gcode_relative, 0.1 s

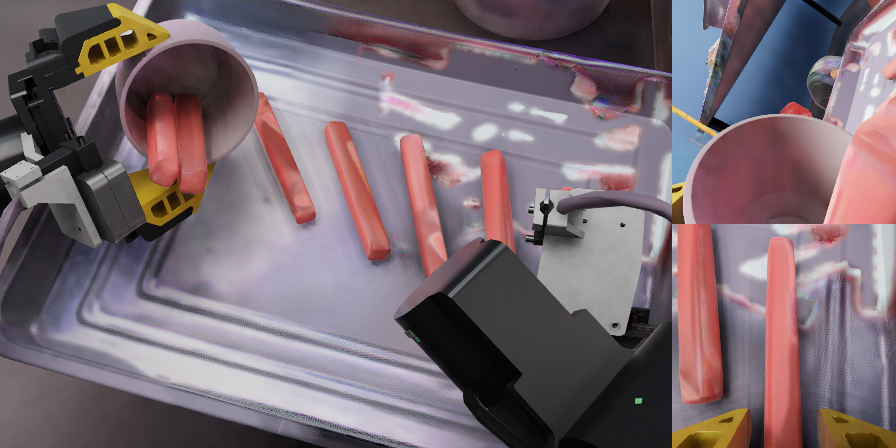R 241 -105 274, 65 -13 -75, -14 -99 5, 30. L 354 144 362, 43 -90 -1, -48 -22 -85, 84. Camera -2 0 845, 48 7 -87, 3 -100 -6

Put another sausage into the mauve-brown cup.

T1 G91 G1 X0.0 Y0.0 Z0.0 A0.0 B0.0 C0.0 S24.8
T2 G91 G1 X0.0 Y0.0 Z0.0 A0.0 B0.0 C0.0 S73.2
